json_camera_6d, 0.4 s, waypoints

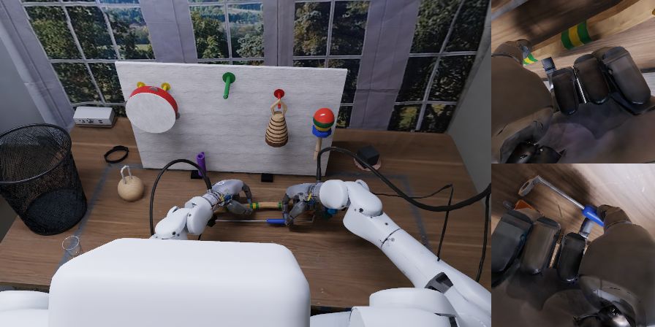R 120 173 1134, -26 85 45, -3 46 -89, 10, tips -39 -159 223, -39 -177 223, -17 -149 123, 4 -150 118, 19 -160 112. L 16 135 1180, 44 59 68, -12 -70 70, 14, tips -65 148 221, -66 173 222, -34 144 125, -13 145 122, 3 152 114. Camera 954, 0 -71 -71
{"right": {"position": [0.120, 0.173, 1.134], "rotation": [0.965, 0.245, 0.094, -0.030, 0.459, -0.888], "gripper": 0.010, "thumb": [-0.039, -0.159, 0.223], "index": [-0.039, -0.177, 0.223], "middle": [-0.017, -0.149, 0.123], "ring": [0.004, -0.150, 0.118], "little": [0.019, -0.160, 0.112]}, "left": {"position": [0.016, 0.135, 1.180], "rotation": [-0.892, 0.389, 0.232, -0.124, -0.703, 0.700], "gripper": 0.014, "thumb": [-0.065, 0.148, 0.221], "index": [-0.066, 0.173, 0.222], "middle": [-0.034, 0.144, 0.125], "ring": [-0.013, 0.145, 0.122], "little": [0.003, 0.152, 0.114]}}

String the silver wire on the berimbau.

{"right": {"position": [0.125, 0.174, 1.134], "rotation": [0.965, 0.246, 0.087, -0.037, 0.461, -0.887], "gripper": 0.000, "thumb": [-0.039, -0.159, 0.223], "index": [-0.039, -0.177, 0.223], "middle": [-0.017, -0.149, 0.123], "ring": [0.004, -0.150, 0.118], "little": [0.019, -0.160, 0.112]}, "left": {"position": [0.015, 0.135, 1.180], "rotation": [-0.892, 0.389, 0.230, -0.127, -0.704, 0.698], "gripper": 0.000, "thumb": [-0.065, 0.148, 0.221], "index": [-0.065, 0.172, 0.222], "middle": [-0.034, 0.144, 0.125], "ring": [-0.013, 0.145, 0.122], "little": [0.003, 0.153, 0.113]}}
